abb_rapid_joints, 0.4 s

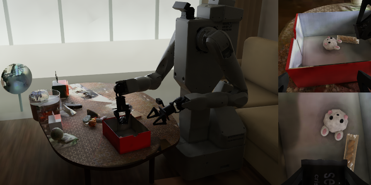R joints -31 -2 39 76 47 -39 82, 587 148 106, 1 40 -91, 100 -2 0, 49. L joints -31 3 2 -125 4 27 0, 438 248 138, 92 2 -40, 2 -100 1, 89. Camera 1034 1712 892, -31 -89 -34, -94 33 0
T_ROB_R: MoveAbsJ [-30.8,-2.1,38.8,76.0,47.1,-39.1,82.4], vmax, fine, tool0;
T_ROB_R: g_MoveTo 49.2;
T_ROB_L: MoveAbsJ [-31.5,2.7,2.3,-125.4,3.9,27.1,-0.2], vmax, fine, tool0;
T_ROB_L: g_MoveTo 89.5;

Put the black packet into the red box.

T_ROB_R: MoveAbsJ [-31.7,-0.7,39.5,67.8,44.7,-28.1,79.5], vmax, fine, tool0;
T_ROB_R: g_MoveTo 43.4;
T_ROB_L: g_MoveTo 89.3;
